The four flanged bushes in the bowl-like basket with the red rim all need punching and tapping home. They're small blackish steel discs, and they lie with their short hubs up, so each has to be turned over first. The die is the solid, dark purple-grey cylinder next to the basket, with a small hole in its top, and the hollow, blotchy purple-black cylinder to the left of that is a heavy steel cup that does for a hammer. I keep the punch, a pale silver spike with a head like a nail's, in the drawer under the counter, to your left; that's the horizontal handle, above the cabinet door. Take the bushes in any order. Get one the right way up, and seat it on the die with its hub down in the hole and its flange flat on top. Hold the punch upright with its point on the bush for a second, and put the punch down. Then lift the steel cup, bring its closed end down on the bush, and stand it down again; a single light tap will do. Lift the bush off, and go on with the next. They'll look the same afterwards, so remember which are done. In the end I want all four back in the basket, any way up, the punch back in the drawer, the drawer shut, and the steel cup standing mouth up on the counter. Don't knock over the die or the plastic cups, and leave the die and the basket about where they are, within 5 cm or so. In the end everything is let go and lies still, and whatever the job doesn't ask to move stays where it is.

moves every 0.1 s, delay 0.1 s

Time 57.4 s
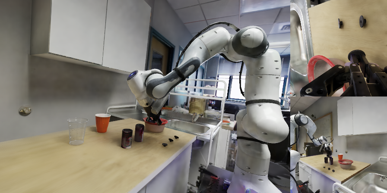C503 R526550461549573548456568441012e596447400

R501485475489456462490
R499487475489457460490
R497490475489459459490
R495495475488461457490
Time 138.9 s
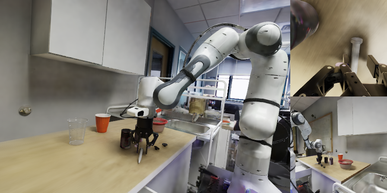C503 R502575411500600500600500494038e601445394

R496503500499500500462
R496501500499500500464
R496499500500500500474
R498487501501500500484
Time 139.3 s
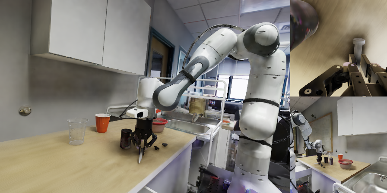C503 R502577411500600499600500494014e600445395

R499476502501500500487
R500457512511500499487
R501440522522500498487
R502431531532500498490
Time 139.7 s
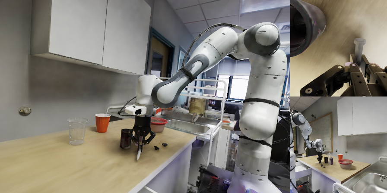C503 R499572413500600504600500494013e601445394

R503430534537501498490
R505434536539501498490
R505439539540502498490
R504443540540502498490
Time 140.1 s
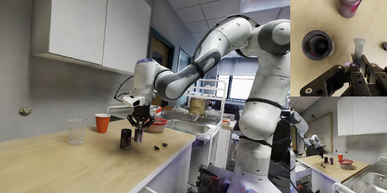C503 R498553423501591540600500496013e606444388

R502446540540502498490
R501448540539502498490
R499451538539502498490
R497456537538502497490
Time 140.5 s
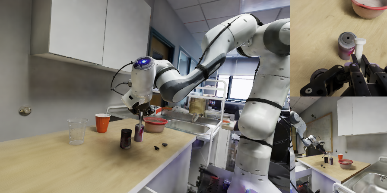C503 R498537436503566575600501496012e605445386

R496461536538502497490
R495468535536502498490
R495473533534502498490
R496486527528502498490
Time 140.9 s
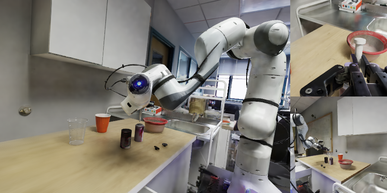C503 R497524448504529596600500496012e598446392

R497497521523502498490
R499509511515502499490
R500517503508502499490
R501517499504502499490
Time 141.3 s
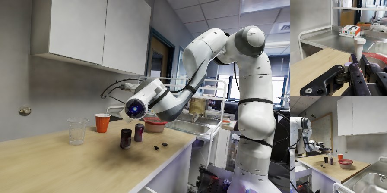C503 R495524455504507600600501496013e588449401

R502513498502503499490
R503506498502503499490
R504500499502502499490
R504496499502502498490
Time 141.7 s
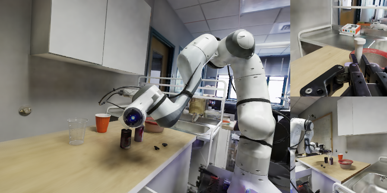C503 R495530455504506600600501496013e584452405

R505494499503502498490
R505493499503502498490
R505494499503502498490
R504496499
